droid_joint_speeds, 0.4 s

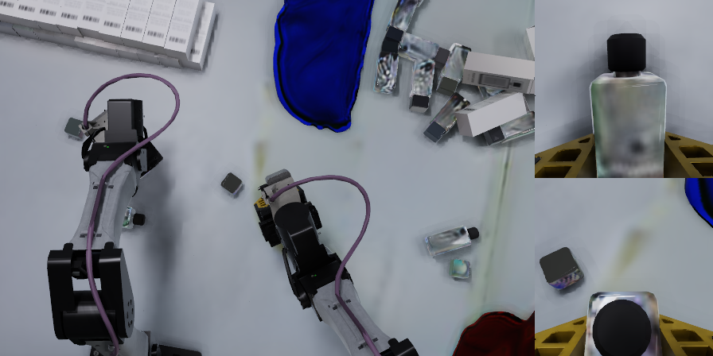R joints 36 94 39 14 2 2, 332 27 57, 63 42 -65, 56 -83 0, 34. L joints 11 106 67 -39 -9 -37, 354 307 31, 16 19 -97, 76 -65 0, 34. Camera 146 10 1259, 18 3 -98, 17 -98 0

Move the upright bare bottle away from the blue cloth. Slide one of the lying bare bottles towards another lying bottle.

[-0.01, 0.00, -0.01, -0.01, -0.01, -0.01, 1.00, 0.00, -0.01, 0.01, -0.03, -0.01, 0.00, 1.00]
